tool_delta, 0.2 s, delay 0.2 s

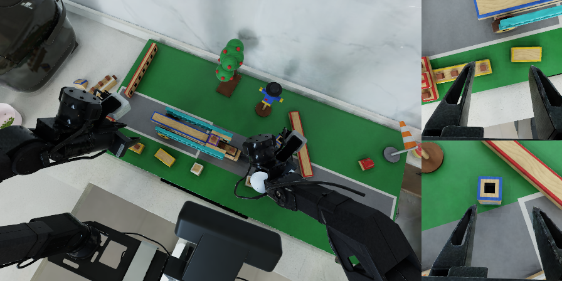R 208 637 162, 48 68 55, 75 2 -67, 54. L -208 538 184, 32 85 41, 79 0 -62, 49. Camera 740, 0 96 29, 100 0 0

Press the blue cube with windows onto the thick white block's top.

R490486504497502501501 L500500500500500500501
